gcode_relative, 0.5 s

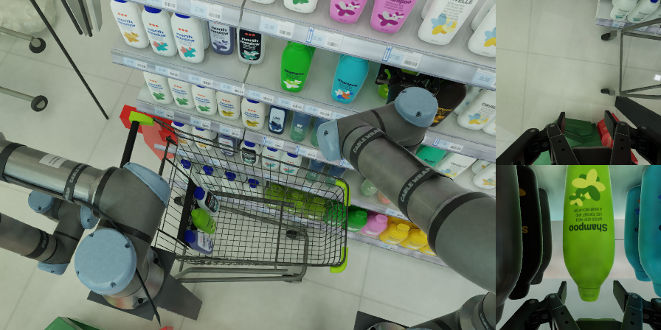R 669 -190 183, 99 0 -12, 0 100 0, 71. L 140 684 -441, 3 1 -100, 16 -99 0, 62. Camera -52 2 1022, 37 11 -92, 29 -96 0

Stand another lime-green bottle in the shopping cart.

T1 G91 G1 X0.7 Y-0.1 Z0.2 A0.0 B0.0 C0.0 S17.2
